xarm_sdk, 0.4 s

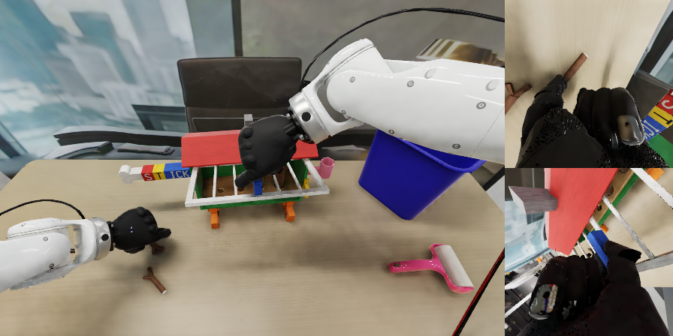R 479 -10 259, 19 0 -98, 6 -100 1, 10, tips -14 -141 199, -12 -155 192, -21 -125 110, -6 -125 109, 8 -117 98. L 454 264 44, 11 13 -99, 76 -65 0, 36, tips -19 121 207, -7 165 201, -19 123 108, -9 124 94, 8 116 92. Camera 166 -8 612, 69 1 -72, 1 -100 0
right.set_servo_cartesian([478.9, -9.5, 258.8, 179.2, -10.8, 3.6])
right.set_gripper_position(89)
right.move_thumb(-13.7, -141.5, 199.4)
right.move_index(-12.2, -154.9, 192.2)
right.move_middle(-20.9, -124.9, 110.5)
right.move_ring(-5.8, -125.1, 109.4)
right.move_little(8.0, -117.4, 98.2)
left.set_servo_cartesian([454.1, 263.7, 44.4, 179.7, -9.9, 49.8])
left.set_gripper_position(322)
left.move_thumb(-19.2, 120.7, 206.8)
left.move_index(-7.1, 165.0, 200.6)
left.move_middle(-19.3, 123.0, 108.0)
left.move_ring(-9.0, 124.1, 93.6)
left.move_little(7.5, 115.6, 92.4)

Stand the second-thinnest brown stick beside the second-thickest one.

right.set_servo_cartesian([479.0, -9.7, 258.7, 179.2, -10.9, 3.5])
right.set_gripper_position(0)
right.move_thumb(-14.6, -142.0, 199.3)
right.move_index(-12.5, -155.5, 192.5)
left.set_servo_cartesian([453.8, 264.1, 30.0, 179.8, -9.7, 49.8])
left.set_gripper_position(349)
left.move_thumb(-18.9, 121.0, 206.7)
left.move_index(-7.0, 164.7, 200.5)
left.move_ring(-9.1, 124.2, 93.6)
